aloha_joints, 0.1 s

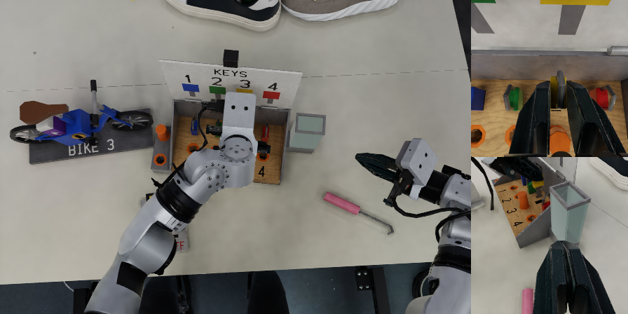R joints -32 -79 31 41 67 -5 79, 313 -264 148, 50 79 -35, 84 -55 -2, 0. L joints -76 -2 -31 40 -79 47 62, 402 -64 99, 70 -9 -71, -12 -99 0, 12. Camera 133 -46 835, 27 -1 -96, -3 -100 0
[-1.329, -0.035, -0.540, 0.697, -1.372, 0.818, 1.081, 0.14, -0.565, -1.371, 0.547, 0.722, 1.166, -0.092, 1.378, 0.00]

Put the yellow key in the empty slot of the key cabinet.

[-1.320, -0.037, -0.544, 0.692, -1.369, 0.813, 1.081, 0.00, -0.565, -1.371, 0.547, 0.722, 1.166, -0.092, 1.378, 0.00]
